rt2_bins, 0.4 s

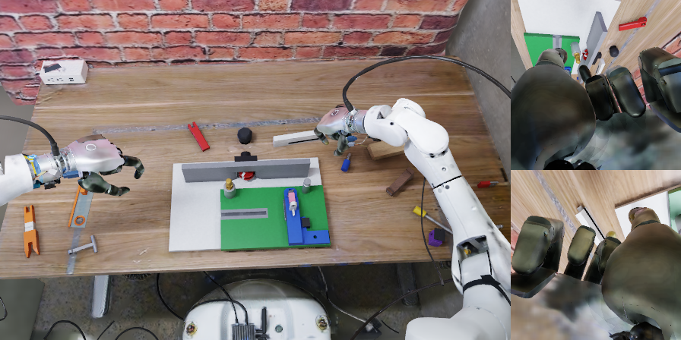R 600 -217 145, -14 12 -98, -89 -46 7, 30, tips 41 -140 240, 43 -180 240, 32 -140 150, 53 -143 142, 67 -149 120. L 455 285 263, -8 -38 -92, 80 -58 17, 27, tips -6 148 237, -6 184 235, 4 149 142, 22 154 132, 41 162 118. Camera 0 22 1123, 48 -2 -88, -5 -100 0

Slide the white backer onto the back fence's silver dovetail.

0 160 155 110 136 125 103 167 128 128 128 128 128 128 128 128 128 128 128 128 128 128 128 128 128 128 128 128 128 178 128 128 128 128 128 128 128 128 128 128 128 128 128 128 128
